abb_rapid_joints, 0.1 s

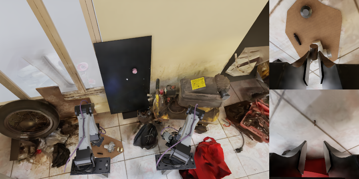R joints -31 186 61 37 -10 -83, 159 -328 79, 10 15 -98, 79 -61 -1, 39. L joints 7 179 55 46 -13 -51, 222 269 114, 17 25 -95, 86 -51 2, 18. Camera -148 -25 1443, 54 -1 -84, -5 -100 -2
T_ROB_R: MoveAbsJ [-30.7,186.4,60.7,36.6,-10.2,-82.7], vmax, fine, tool0;
T_ROB_R: g_MoveTo 39.0;
T_ROB_L: MoveAbsJ [7.2,178.8,54.7,46.0,-13.1,-51.1], vmax, fine, tool0;
T_ROB_L: g_MoveTo 17.8;

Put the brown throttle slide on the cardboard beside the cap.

T_ROB_R: g_MoveTo 38.1;
T_ROB_L: MoveAbsJ [11.9,181.4,62.7,37.1,-15.2,-59.6], vmax, fine, tool0;
T_ROB_L: g_MoveTo 0.0;
